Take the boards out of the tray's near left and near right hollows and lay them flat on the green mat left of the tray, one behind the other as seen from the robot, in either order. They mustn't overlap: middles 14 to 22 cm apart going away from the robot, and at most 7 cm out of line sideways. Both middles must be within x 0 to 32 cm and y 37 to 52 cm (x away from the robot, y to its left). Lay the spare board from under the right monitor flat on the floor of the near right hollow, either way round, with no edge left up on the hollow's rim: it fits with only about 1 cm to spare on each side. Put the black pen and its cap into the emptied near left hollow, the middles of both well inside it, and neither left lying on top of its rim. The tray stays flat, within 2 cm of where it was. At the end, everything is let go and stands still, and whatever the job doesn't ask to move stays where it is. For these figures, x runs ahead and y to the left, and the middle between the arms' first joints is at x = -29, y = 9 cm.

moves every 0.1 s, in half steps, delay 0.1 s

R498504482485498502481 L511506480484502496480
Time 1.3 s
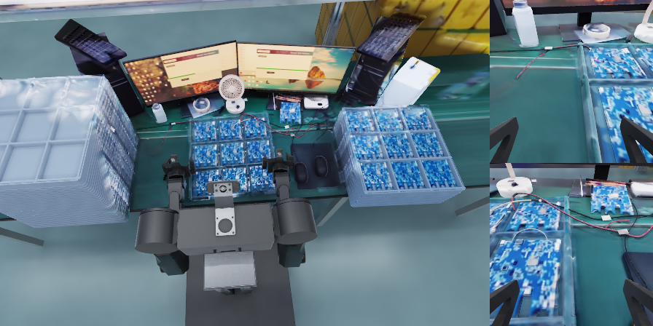C563 R535795413496539592600500504100e551790293 L419793408495536593600498506099e416790286

R496506463470496505481 L523512458469502493480
R497490456472496504471 L529498451471502490470
R504488455472496504481 L535498448470502488481
R507492454470496505471 L536504446468502487471
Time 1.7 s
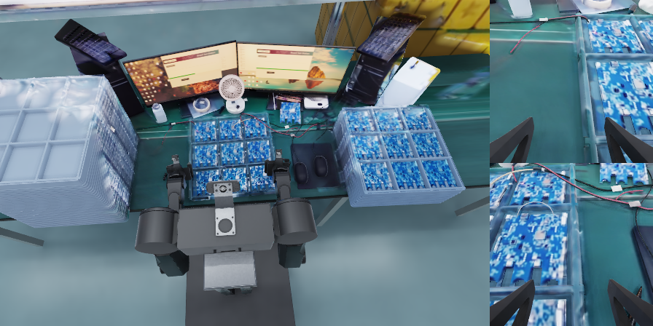C563 R533799406491559580600505507064e551790293 L422796400497557582600497506064e417790285

R510492454470498502481 L538500451471502487481
R506492456470498502471 L536504449470502488471
R504492457472496504482 L539504449470502488481
R507490460472496504472 L538504448467502488471
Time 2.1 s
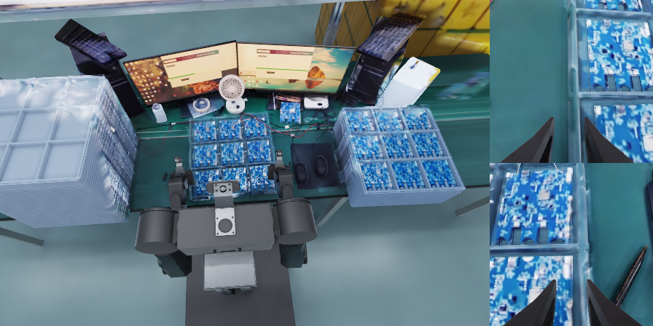C563 R532801395487578561599511508024e553790292 L427798389502576565599492506024e419791285

R510490463473498502482 L536504449467502488481e502500504
R507486484489500500495 L523498475486500492494e496500504
R506482505e519496509 L511494497
R507484510e519496509
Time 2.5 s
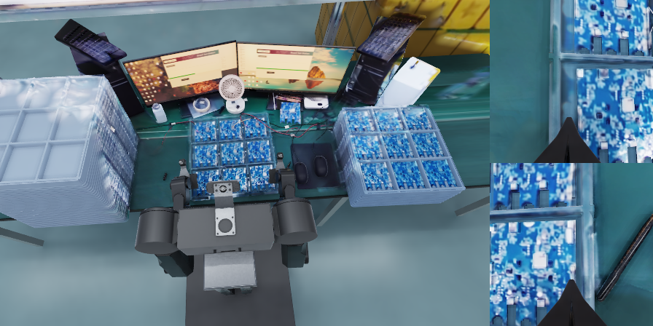C563 R533802387484587546599514507000e554789293 L433800381508586550599487508000e421791285

R503486508
R495486509
R493486507
R495490506
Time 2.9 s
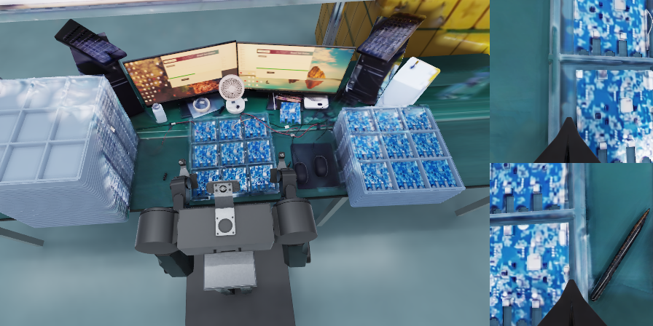C563 R534801388485587547599513506000e556789293 L433800381508586550599486508000e421791285

R497496503
hold
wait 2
R503514506 L506514497
R503526508 L510528495500496500500
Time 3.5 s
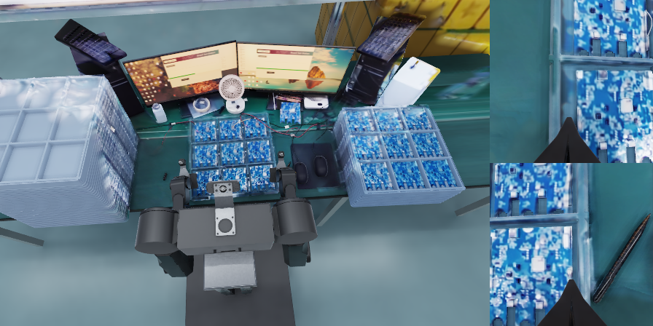C563 R534800389485586549599513507000e556789294 L433799382508585551599486507000e421791285

R504536504 L514538488496496502500
R504542498493498502500e523494496 L515538490494498500500
R503540494493498502500e525492496 L517534494496500496500e494498495
R510538493493500496500 L514530494496500496500e487498496
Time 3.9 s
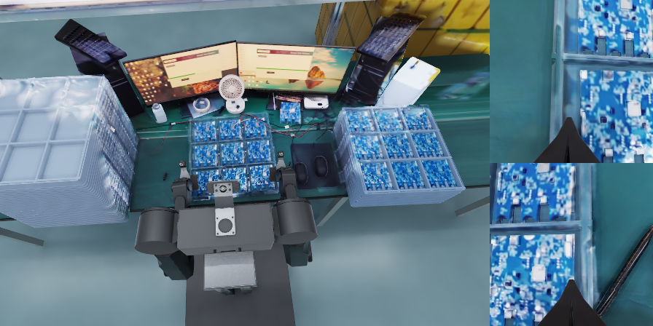C563 R533802391483584551598515509000e558789294 L433802381506584553599487510000e421791283

R503536491493502499500 L510530493494502500500
R501536490493502499500 L501530493493500502500
R502532489493502499500e512496492 L503524494
R501534487492502500500e515494492 L503524494
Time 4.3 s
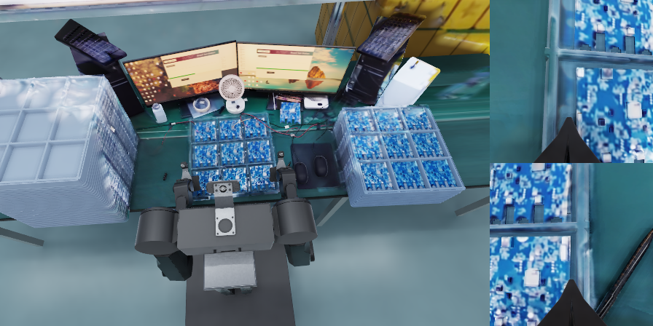C563 R534804392483584552599514509000e560788294 L434805381507585553599486510000e420790282

R505536486493500499500 L504524496
R505534486493500499500 L504524493e488498495
R504532481490500499500 L504518493e490498496
R504526484493500499500 L501514493
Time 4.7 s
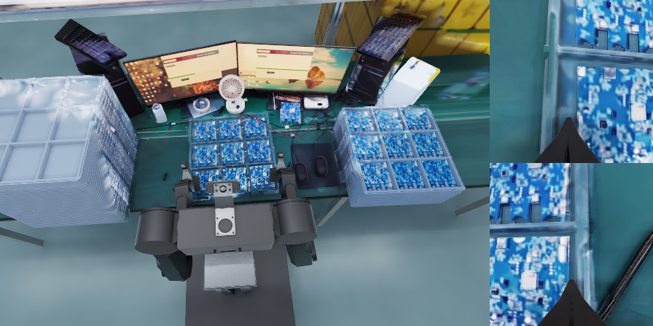C563 R534806392484584552599514509000e562787294 L434807382506585553599486510000e419790282

R504524487493500499500 L503512494
R505526486493500499500 L503514494
R505526486493502499500 L503514494
R504520487493502499500 L503510494
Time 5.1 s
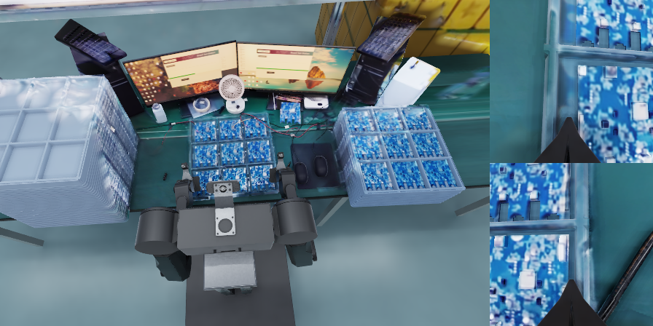C563 R534807392484585551599514509000e562787294 L434808381506585552599487510000e418790282

R500510494 L503506497
R500506497
R500506497
R500504497
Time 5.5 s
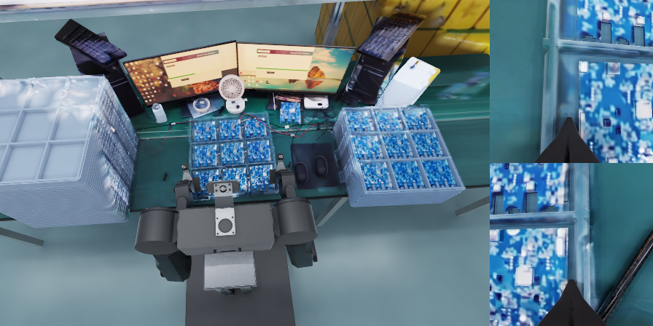C563 R534808391484585550599514509000e562787293 L434809381506586551599487510000e418790282

R500504497
R500504497
R501504499
R501504499
R501504499
R501504499
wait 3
L500504500
L500508500
L500506500
L500506497
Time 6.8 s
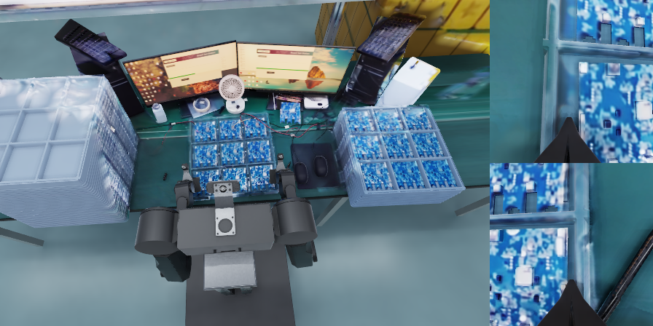C563 R534808391484585549599514508000e562787293 L434809381506585552599487510000e418790282

L499506499
L499506499
L500506497
L500506497
L501506499
L499506499
L500506497
L500506497
L500506497
L500506497
L500506497
R501500499 L499500499
R501496499 L500498497
R500496500 L500496500
R499494499 L500494500
R493494499e512496505 L504494501
R487494499e510496507 L510494501
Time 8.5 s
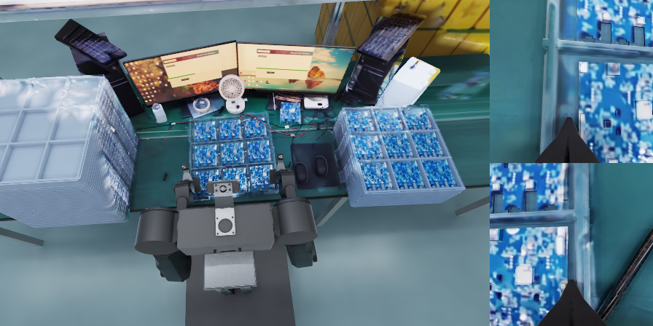C563 R534809390484586548599514507000e562787294 L435809381506586551599487510000e418790282

R482490502504494498500 L514494502
R475490501503494500500 L521494504
R469490501504494501500 L526494505e503502508
R463490501503494503500 L531494505e502502510
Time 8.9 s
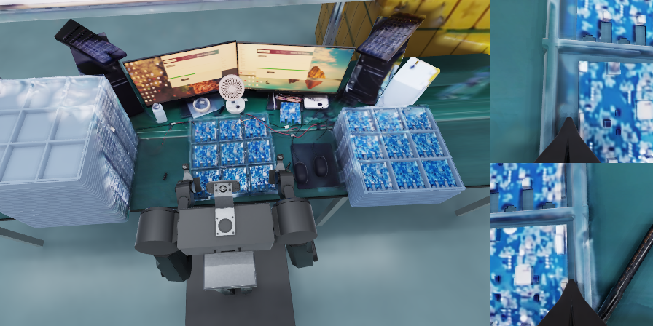C563 R534809390486586549599513505000e562787294 L435809381504586551599488511000e419790282

R459490500502494504500 L530494506
R453490500503494506500e495502512 L523494505
R455490502503492506500e498502511 L521496506
R460490501502488504500 L521494506
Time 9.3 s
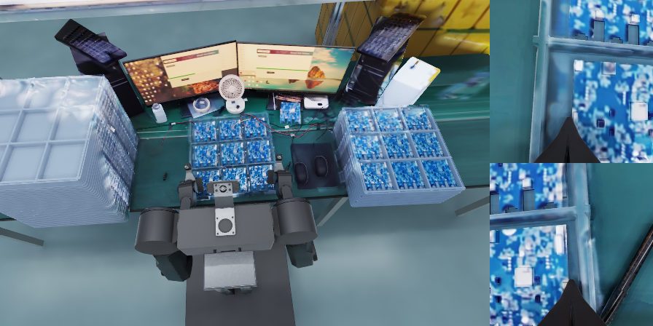C563 R532809390488586549599512503000e562787294 L437809381504586551599489512000e419790283

R473490502502492504500 L521494506
R475490504503494503500 L520496505
R475490504504494504500 L520496505
R475490504504492504500 L521494506
R476490502503494506500 L521494506
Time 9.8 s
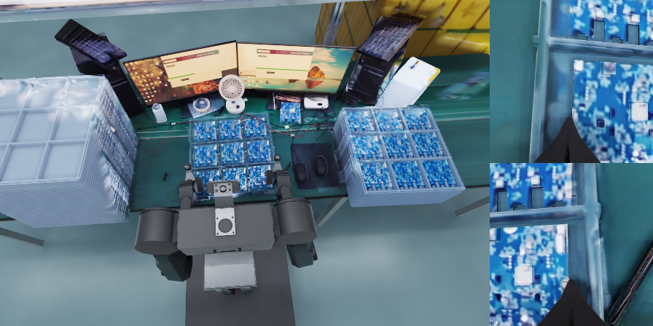C563 R531809390487586549599512505000e562788295 L437809381504586551599489512000e419790283

R476492502502494504500 L521496506
R476490502502494504500 L520496505
R476490502503494503500 L520496505
R476490502503494503500 L521496506
R476490502502494504500 L521494506
R476490502503494506500 L520496505
R477476501502494515500 L521482504504504484500
R477462498501494528500 L521466504505504472500
R477458501501492540500 L521462504507504460500
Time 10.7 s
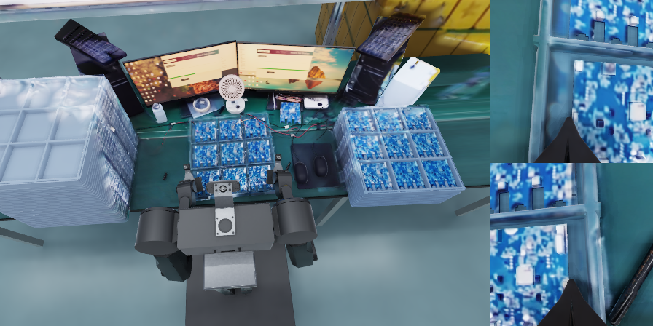C563 R531809389482586547598519503000e562787294 L437809381509586551598482513000e419790282

R477456504506494546500 L523460505510504454500
R476460505506494546514e522492494 L523458505513504454514
R475464504506494546506e524490495 L524458506514506453506e481494488
R472466504506492546506 L526462505513506454506e480494489
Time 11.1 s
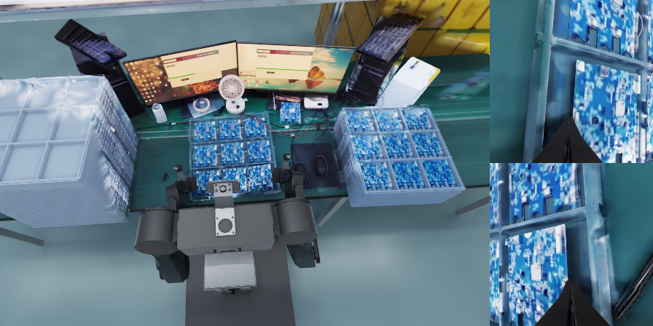C563 R531805389456577546587548502003e565786292 L437806381535577553586452513002e417789280

R469468501504494548500 L527470503510508457500
R470474500503496547508 L526478502510504454508
R470478500502496548508e500500494 L524488501507504454508
R470482500500496550512e500500497 L525494499505504453512
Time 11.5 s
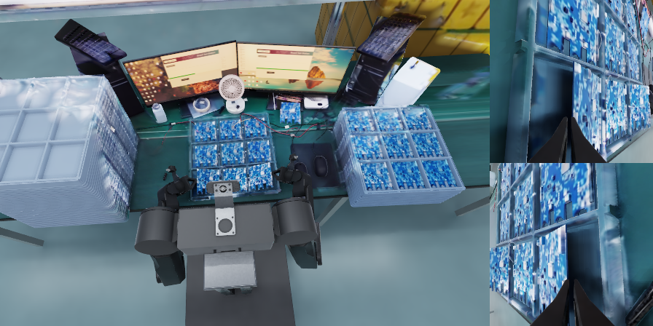C563 R530801390433559546567574502006e567785290 L438800381558558558567426507005e414788277

R469486498502494545509 L525496499505502453509
R466486498500494547515 L528498499503502453515e515502495
R465488497499496548511e485506502 L531500499501502452512e514502497
R462484500499496548518e485506505 L534498499501504455518
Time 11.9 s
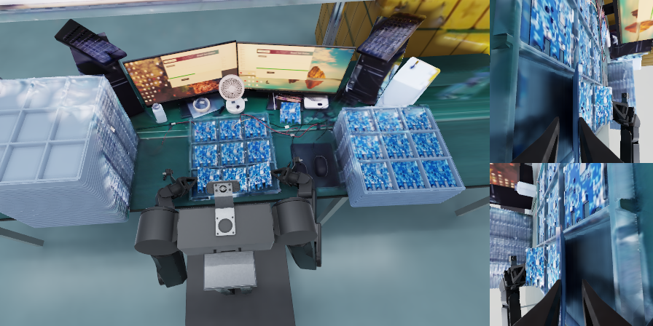C563 R529799389417534545539592502022e566785289 L439798382573532560539408502022e416788275

R458480499497496547513 L535494497501504455513
R465464500501496534509 L531476499502504466509
R482444508506500520500e510498507 L516460504501500482500
R498446511510500507500e524492509 L499456507505498494500e485498502
